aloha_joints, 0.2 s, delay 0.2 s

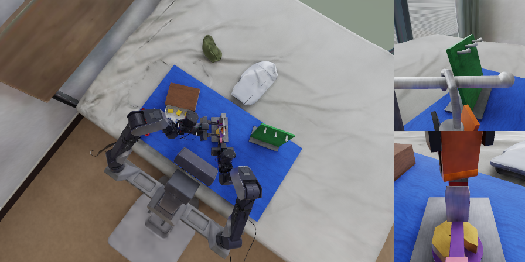R joints 38 123 -39 -68 -10 -14, 375 -56 88, 65 44 -61, 56 -83 0, 14. L joints -37 111 -51 -54 -14 24, 397 -3 202, 51 -77 -37, -83 -55 0, 50. Camera 208 -14 1204, 13 9 -99, 55 -83 -1
[-0.639, 1.944, -0.892, -0.951, -0.244, 0.412, 0.53, 0.660, 2.144, -0.679, -1.184, -0.174, -0.238, 0.15]

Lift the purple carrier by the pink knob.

[-0.445, 2.049, -1.013, -0.687, -0.531, 0.664, 0.53, 0.660, 2.144, -0.679, -1.184, -0.174, -0.238, 0.00]
